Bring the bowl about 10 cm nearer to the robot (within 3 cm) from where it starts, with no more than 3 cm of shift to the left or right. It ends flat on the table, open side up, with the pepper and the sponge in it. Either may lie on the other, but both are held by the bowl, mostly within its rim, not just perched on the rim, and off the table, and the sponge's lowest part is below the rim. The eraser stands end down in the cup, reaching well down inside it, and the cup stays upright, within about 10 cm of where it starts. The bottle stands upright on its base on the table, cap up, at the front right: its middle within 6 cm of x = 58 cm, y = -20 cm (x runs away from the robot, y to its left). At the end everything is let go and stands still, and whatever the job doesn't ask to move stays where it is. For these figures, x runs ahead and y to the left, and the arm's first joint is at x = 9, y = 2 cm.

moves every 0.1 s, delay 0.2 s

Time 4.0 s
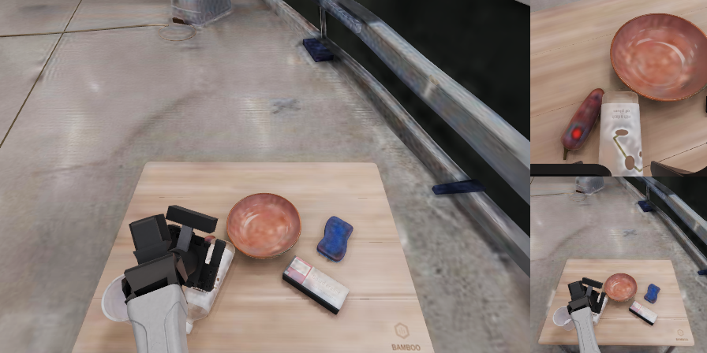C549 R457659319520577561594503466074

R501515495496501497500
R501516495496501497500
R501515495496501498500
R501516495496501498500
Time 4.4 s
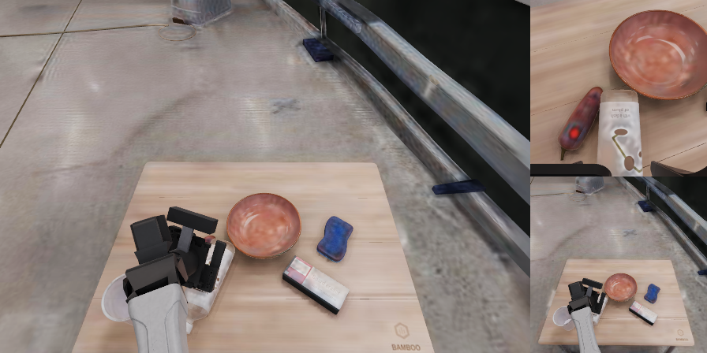C549 R458660319520577561594502466074

R501516495496501498500
R501516495496500498500
R501516495496500497500
R501516495496500497500
R501516495496500497500
R501516495496500497500
R501516495496500497500
R501515495496500498500
R501513496496500498500
R501508497
R501503498
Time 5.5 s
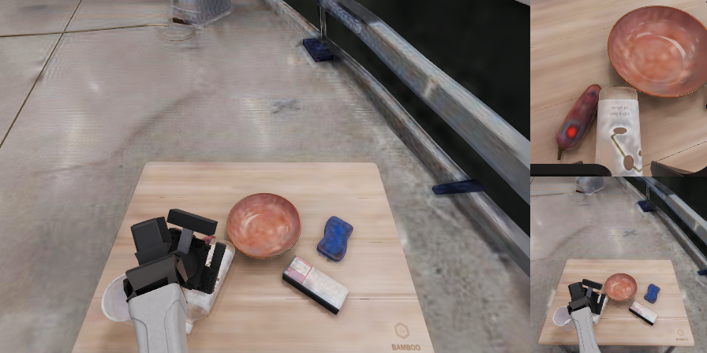C549 R457663319522578559594500466074

R501500498
R501500498
R501500498
R501509498
R502517498
R503528500
R503534505
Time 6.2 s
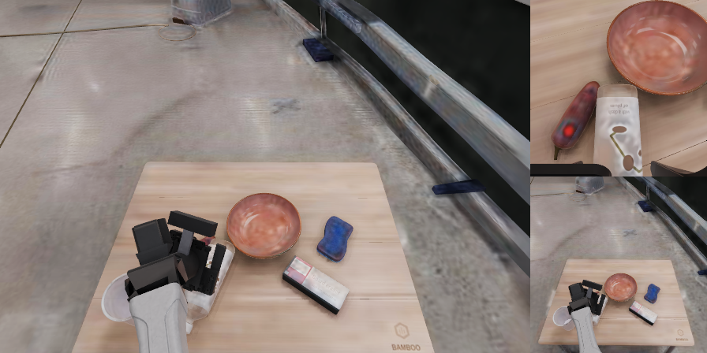C549 R458665318522578558594499465074

R502533511
R502532515504500502500
R502526514504500502500
R501520513503499501500
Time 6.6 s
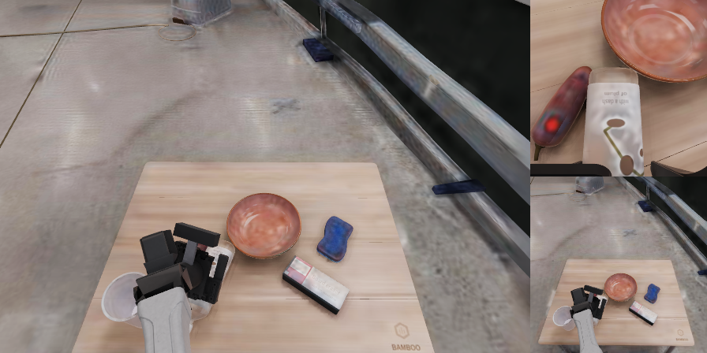C549 R458677317523580555594496465074

R501514512
R502511510502499501500
R503507507501499501460
R504505505501500501460
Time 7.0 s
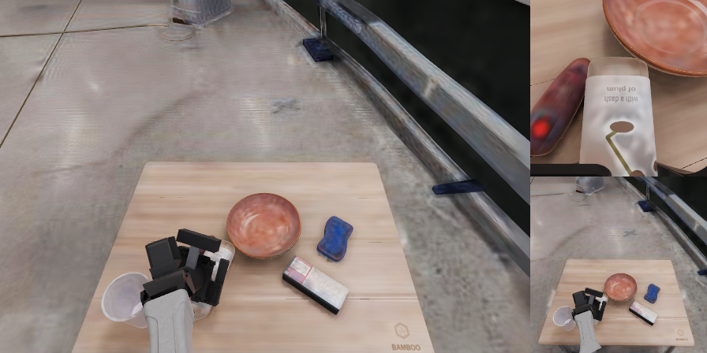C549 R458683319523579556594497466074

R505503504500500501460
R505503504500500501460
R505504504500500500460
R505503504
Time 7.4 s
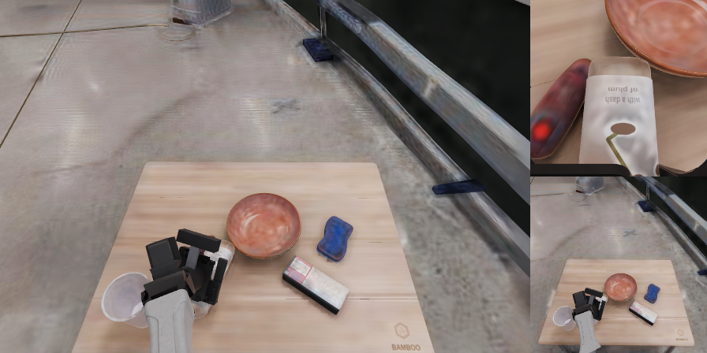C549 R457683319523579557594497466063

R504494501
R504485497501500501490
R504467491
R503450485502500501490
R506440478501498500490
R508433475501496499490
R511442471497492497490
R516457466492488493490
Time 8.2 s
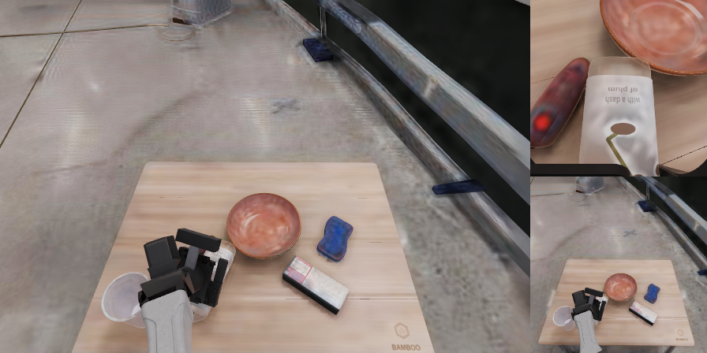C549 R459675315523580556594496466063

R522470461486484490490
R527476458483482488490
R533474459481480488490
R536470461482480489490
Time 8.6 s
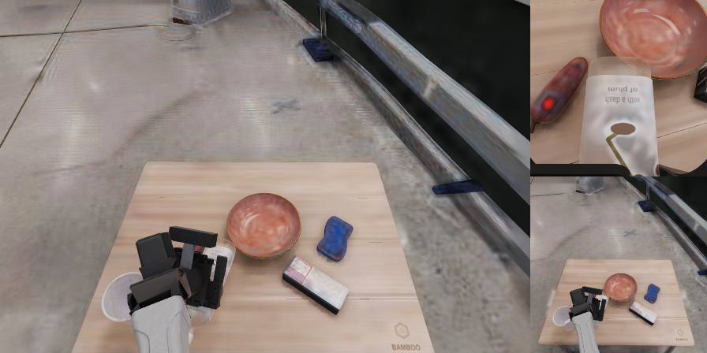C549 R463667307525582551596485478063

R542467466482480489490
R546465470483481490490
R533468478488485494490
R532467483490485495490
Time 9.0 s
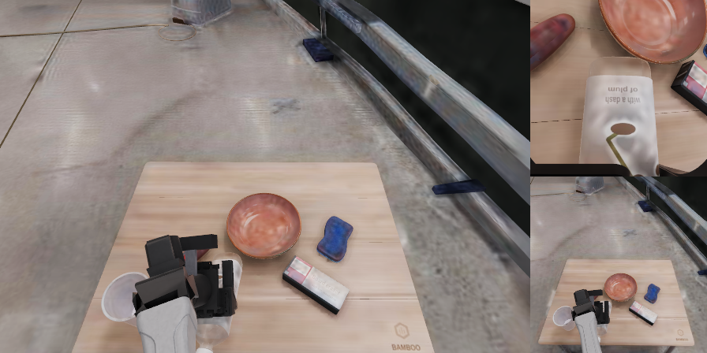C549 R474664298530588538595468499063

R533463486491484495490
R529463490493486497490
R535461492493487496490
R538461492493486495490
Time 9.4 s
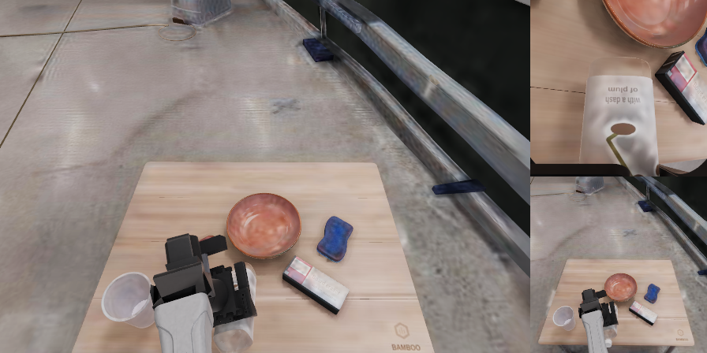C549 R485662293534590529591461516063

R535464492493487495490
R539464493492487494490
R542463494492486493490
R542465496493487493490
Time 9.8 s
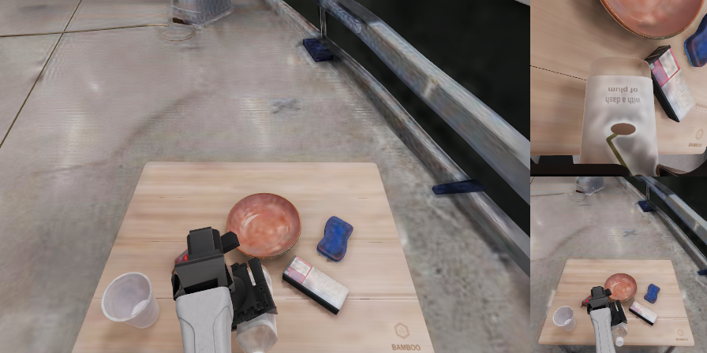C549 R495658292537590523586458530063

R546468496492487491490
R548469497491487490490
R549469498491487490490
R551472500490487490490
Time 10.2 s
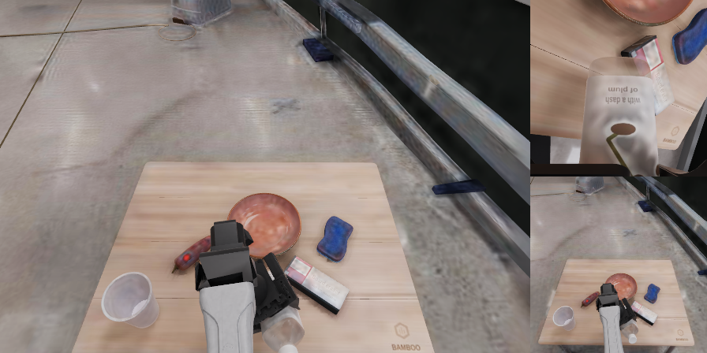C549 R507652292541589519578455543063

R552476500489487489490
R551479501488487489490
R551481502487486488490
R551481503486486488490
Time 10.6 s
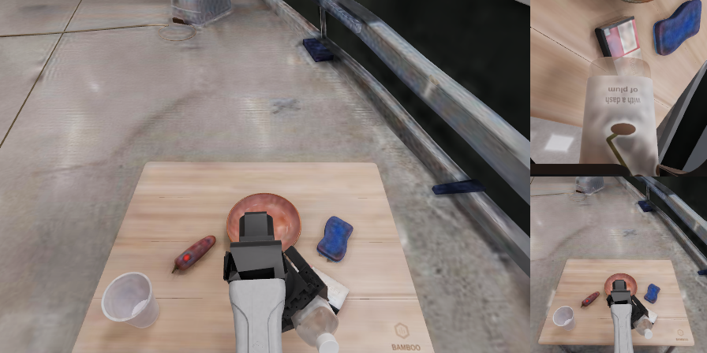C549 R522646292547587516569453555063

R547482503487486489490
R548482503486486489490
R549482503485485488490
R542484504487487490490
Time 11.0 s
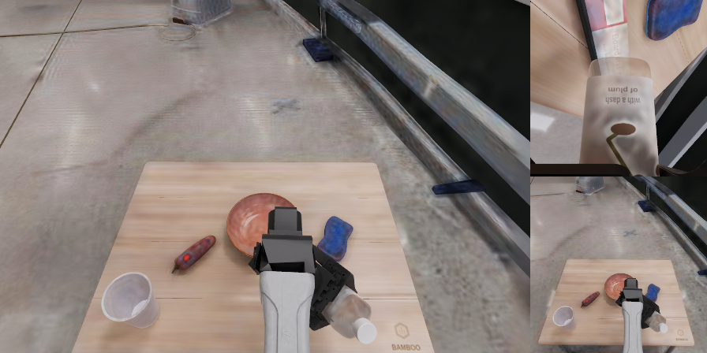C549 R535644294554584511557454568063

R543485505486486489490
R545486508485485488490
R546489511483483487490
R547491514483483487490
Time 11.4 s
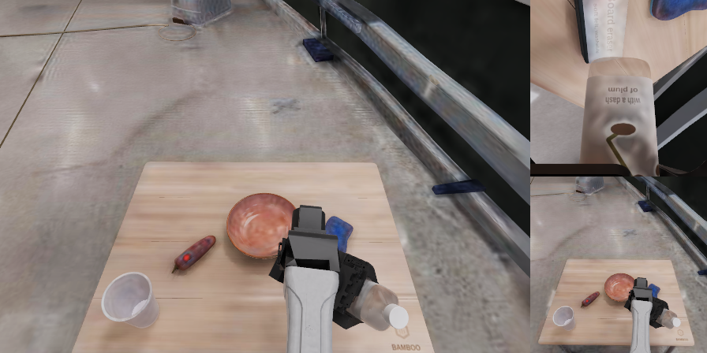C549 R547642295560580506543461582063

R541494517483482487490
R535496520484482487490
R525500521483482488490
R518507521482483489490
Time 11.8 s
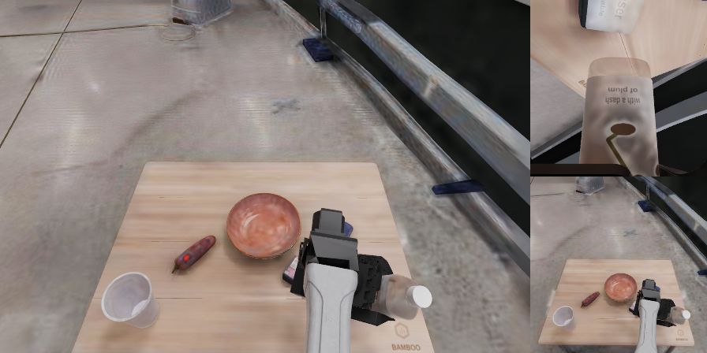C549 R559644298567574501525476594063

R511516518482485490490
R505522515482487492490
R503523511487491493490
R502519510492493495490
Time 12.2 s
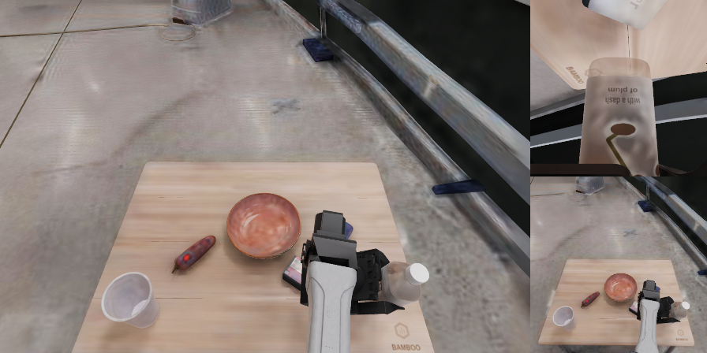C549 R562648302573568498509492599063

R501515508496495496490
R501509508499496497490
R502508507501498497490
R502508506
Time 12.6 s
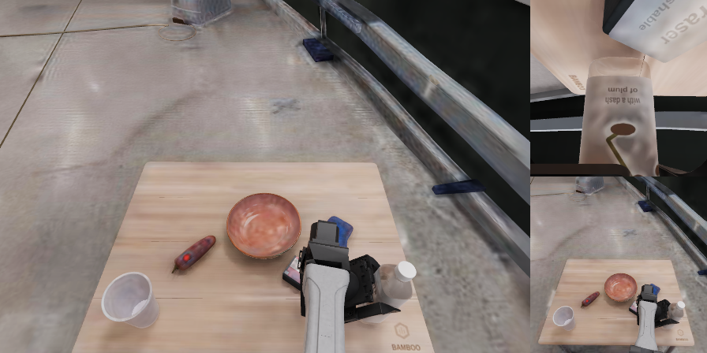C549 R562655304575566497504501600063

R501508505
R501508504
R501508504
R501510503
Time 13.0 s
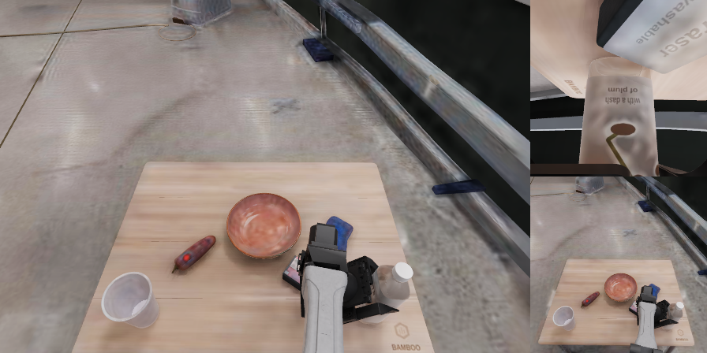C549 R562657304576564497504500600063

R501511503
R500511502
R500511502
R501511502500499503490
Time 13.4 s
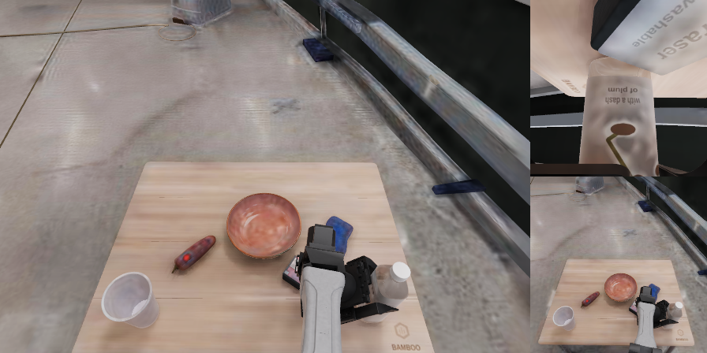C549 R562657305578562498504499600063

R500511502500499503490
R500511501500499503490
R500511501500499503490
R500511501500499503490
R501511501500499504490
R501511501500499504490
